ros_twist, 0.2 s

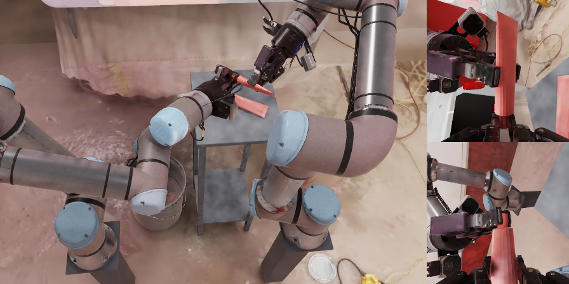R 255 -160 1119, -58 66 -49, 21 -46 -86, 35. L 291 -106 1107, 73 -60 -33, -35 8 -93, 14. Camera -396 54 1892, 52 -9 -85, -10 -99 4

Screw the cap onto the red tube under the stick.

right_twist: {linear: {x: 0.002, y: -0.003, z: -0.003}, angular: {x: 0.41, y: 0.46, z: -0.14}}
right_gripper: {position: 0.000}
left_twist: {linear: {x: 0.000, y: 0.004, z: -0.004}, angular: {x: -0.36, y: -0.39, z: 0.11}}
left_gripper: {position: 0.000}
